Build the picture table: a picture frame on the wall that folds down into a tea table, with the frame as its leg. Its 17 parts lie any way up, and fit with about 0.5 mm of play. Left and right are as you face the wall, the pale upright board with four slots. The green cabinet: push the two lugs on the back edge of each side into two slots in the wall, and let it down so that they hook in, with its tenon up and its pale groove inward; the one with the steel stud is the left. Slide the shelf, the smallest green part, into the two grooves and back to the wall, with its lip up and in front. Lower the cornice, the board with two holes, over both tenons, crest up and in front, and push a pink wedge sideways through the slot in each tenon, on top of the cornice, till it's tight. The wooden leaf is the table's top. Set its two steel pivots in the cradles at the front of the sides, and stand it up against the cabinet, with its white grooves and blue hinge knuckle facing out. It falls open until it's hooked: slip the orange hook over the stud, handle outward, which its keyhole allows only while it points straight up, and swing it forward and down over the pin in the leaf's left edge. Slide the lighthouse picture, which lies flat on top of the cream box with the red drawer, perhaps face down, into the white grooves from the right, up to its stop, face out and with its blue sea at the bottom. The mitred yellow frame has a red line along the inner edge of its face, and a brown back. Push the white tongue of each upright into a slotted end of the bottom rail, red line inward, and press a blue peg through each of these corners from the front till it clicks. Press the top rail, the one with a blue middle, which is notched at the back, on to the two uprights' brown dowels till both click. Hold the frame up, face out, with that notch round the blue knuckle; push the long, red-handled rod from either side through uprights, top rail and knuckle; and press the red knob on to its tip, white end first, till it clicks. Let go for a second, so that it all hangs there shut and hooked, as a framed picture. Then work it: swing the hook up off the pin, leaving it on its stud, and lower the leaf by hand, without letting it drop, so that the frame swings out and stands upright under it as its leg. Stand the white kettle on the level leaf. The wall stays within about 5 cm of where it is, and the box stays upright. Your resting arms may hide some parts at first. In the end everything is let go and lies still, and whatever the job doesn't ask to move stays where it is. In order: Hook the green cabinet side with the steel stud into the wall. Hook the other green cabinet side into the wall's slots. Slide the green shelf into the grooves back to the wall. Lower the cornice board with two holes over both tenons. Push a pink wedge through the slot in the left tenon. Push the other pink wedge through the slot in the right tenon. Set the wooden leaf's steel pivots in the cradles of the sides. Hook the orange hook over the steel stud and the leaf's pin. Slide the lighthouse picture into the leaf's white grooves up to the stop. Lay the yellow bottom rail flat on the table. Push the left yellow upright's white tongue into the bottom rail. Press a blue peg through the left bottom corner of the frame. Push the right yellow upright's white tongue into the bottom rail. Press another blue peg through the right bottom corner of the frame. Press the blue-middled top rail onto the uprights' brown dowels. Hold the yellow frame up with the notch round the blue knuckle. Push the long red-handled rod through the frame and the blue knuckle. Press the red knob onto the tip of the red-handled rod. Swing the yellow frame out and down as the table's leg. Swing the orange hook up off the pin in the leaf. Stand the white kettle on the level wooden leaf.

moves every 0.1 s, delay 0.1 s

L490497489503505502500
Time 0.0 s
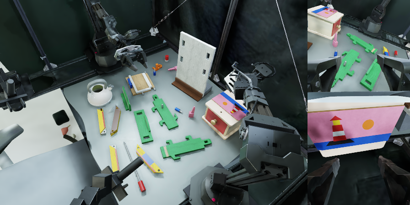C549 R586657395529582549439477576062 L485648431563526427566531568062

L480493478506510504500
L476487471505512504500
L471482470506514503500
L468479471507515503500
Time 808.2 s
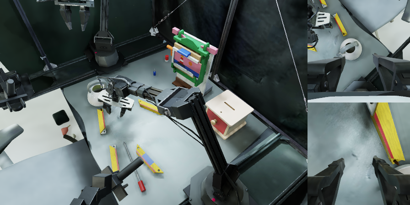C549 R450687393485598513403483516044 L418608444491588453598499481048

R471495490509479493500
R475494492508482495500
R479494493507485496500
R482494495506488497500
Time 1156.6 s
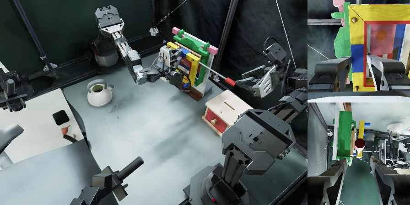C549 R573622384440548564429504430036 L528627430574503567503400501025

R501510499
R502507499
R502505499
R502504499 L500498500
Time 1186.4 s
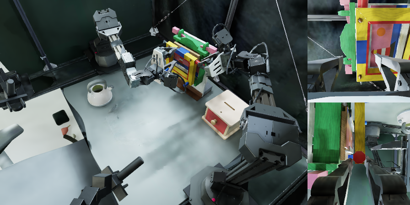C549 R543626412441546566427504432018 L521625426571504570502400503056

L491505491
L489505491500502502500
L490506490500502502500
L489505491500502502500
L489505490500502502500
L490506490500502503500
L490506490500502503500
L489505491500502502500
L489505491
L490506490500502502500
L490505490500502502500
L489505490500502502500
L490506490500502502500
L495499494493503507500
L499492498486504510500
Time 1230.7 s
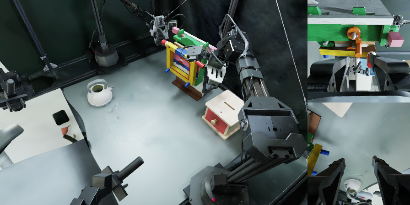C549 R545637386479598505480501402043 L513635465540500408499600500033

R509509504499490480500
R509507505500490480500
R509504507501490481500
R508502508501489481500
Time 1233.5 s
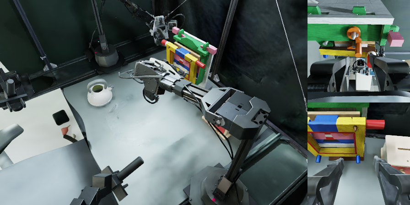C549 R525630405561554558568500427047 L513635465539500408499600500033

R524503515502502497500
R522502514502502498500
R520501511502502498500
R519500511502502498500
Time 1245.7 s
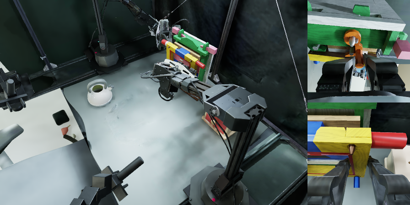C549 R539640418563553557568500426026 L518635456540497408491599492012

R507494503 L502496502488500512500
R507493503 L502495502486500514500
R507493503 L503497503486500515500
R508493504 L503497503485500515500
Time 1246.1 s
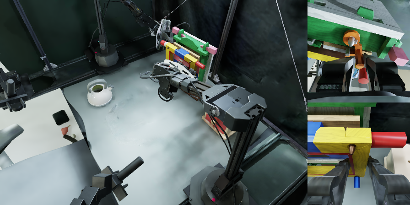C549 R539641417563553557568499426026 L519633456541489409475594478012

R508493504 L503496504485500515500
R508493504 L502497503485500516500
R509493504 L502497503486500515500
R509492504 L502497503485500515500
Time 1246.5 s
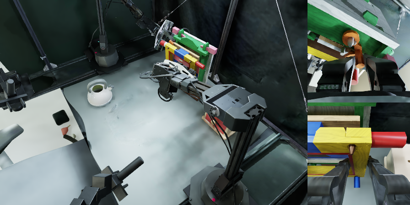C549 R539641417563553557568499426026 L520632457544481412458582462012

R508492504 L503497503485500515500
R509493504 L501498502490500510500
R508493504 L499499501495500504500
R508494504
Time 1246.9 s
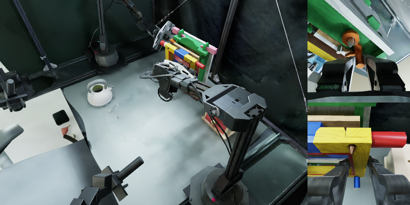C549 R539640417563553557568499426026 L521631458547477415449572453012

R506494504
R506495502
R505495502
R505496501
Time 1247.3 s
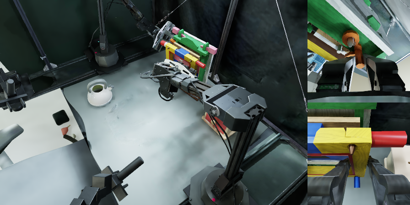C549 R539640418563552558568500426026 L521631458547476415449571452012

R505496501
R505496501
R505495502
R505496501
R505496501
R505495501
R505496501
R505496501
R505495502
R505496501
R501497499
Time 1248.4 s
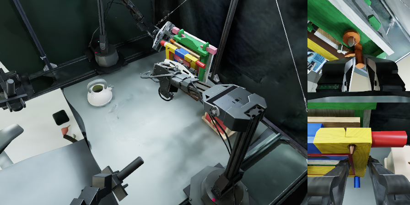C549 R539640418563552558568500426026 L521631458547476415448571451012

R496498497501499500490
R492499495
R489501493500499500490
R487502492499498501490
R487503492
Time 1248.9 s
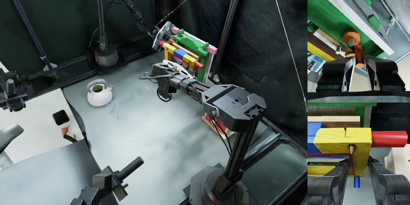C549 R537640416562553558568500427026 L521631458547476415448571452012

R488504491
R488505489499499501490
R491503493
R494503493
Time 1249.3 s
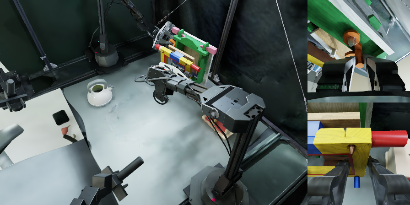C549 R533642414561555558569500428026 L521631458547476415448571452012

R495503494
R494503493500500500490
R494503493
R494503494500500501490
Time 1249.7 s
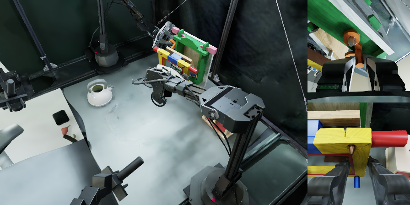C549 R531643412560556557569499428026 L521631458547476415448571452012

R494504494
R496502495
R497501496
R498500498
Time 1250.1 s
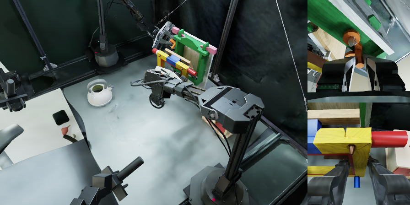C549 R530645411560557557569499428026 L520631458547476415448571452012

R498499498
R499498499
R498499499
R499499498
hold
R499498499
R499498499
R499498499
R499498499
R499498499
R499499499
R496504495500501500490 L499501499506500494500
R494510491499502501490 L498503498512500488500
R491514489499502501490 L497504497515501484500
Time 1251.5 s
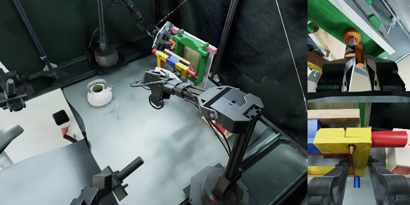C549 R529646409560557556568500427026 L520632458545478414452576456012

R490515488498501501490 L498504497516500482500
R491516489 L499504497517500482500
R492517490 L499505497517500482500
R492518491 L499505497517500482500
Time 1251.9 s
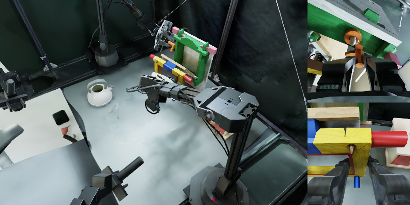C549 R525652406560559554568499426026 L518633457540485410469591472012

R492519492 L499505498517499482500
R494519493 L500506498517499482500
R494519493 L500506498517499482500
R495519494 L501506498517499481500
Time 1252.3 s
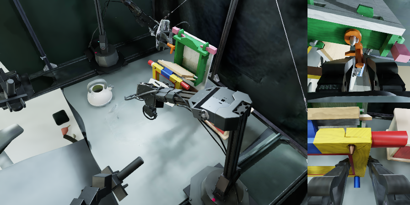C549 R523659403560560553567499426026 L517635456538495408490599490012

R495518495 L501507498517499481500
R496519497 L502508499518499482500
R497519497 L502508498518500482500
R497520498 L502508498518500482500
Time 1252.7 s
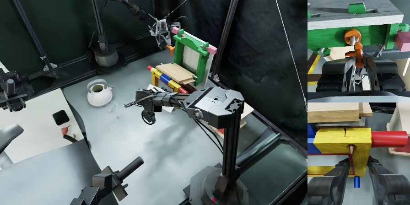C549 R522666402560560553566499425026 L517637456539504408511599509012

R498519499 L503508499517499482500
R499517499 L503508499517499482500
R499515500 L504509499517499482500
R500511500 L504509500517499482500
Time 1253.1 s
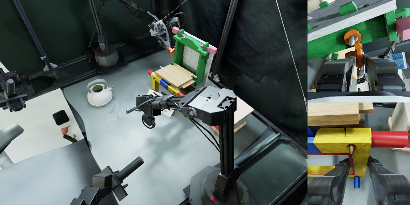C549 R522672402561559553566499425026 L517638456541513410532590528012

R499509500 L504510500517499483500
R499509500 L504511502517498483500
R498508500 L504511502517498483500
R498505499 L505512503517498483500
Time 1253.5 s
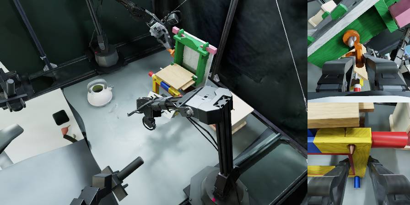C549 R523675403561559553566500425026 L517640456545521413551574544012

R499503499 L505511503517499483500
L506511504517498484500
R500501498 L506511504517498484500
L506510504517498483500
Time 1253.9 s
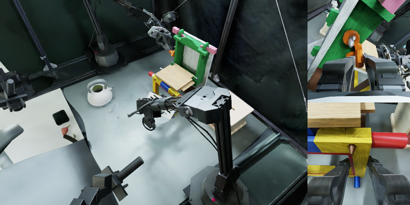C549 R523676403560559553566500425026 L518642456550527418565552556012

L507510505517498483500
R500502498 L507510505516498484500
L508509505516498484500
L506508504511498491500
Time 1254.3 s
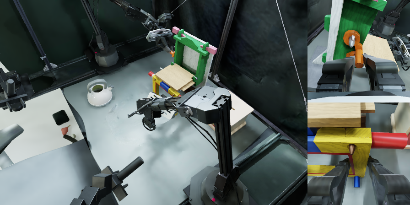C549 R523676403560559554567500425026 L519644457556531423573524564012

L504506503505497497500
L504505503502498500500
L503505503
R499501498 L503505503
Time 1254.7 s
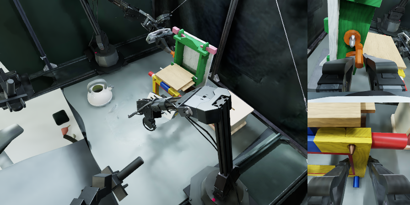C549 R523676403560558554567500426026 L519644458558532425573520565012

L503505503
L503505503
L503505503
L504506504
L504504503
L503504503
L503505503
L503506503
L503505503
L503505503
L503505502
L503505503
L503505503
L503505503
L502503501501499500500
L501500500500500500500
R499500500500500501521 L500500499500501500518
R499500500500500501521 L501500500500500500518
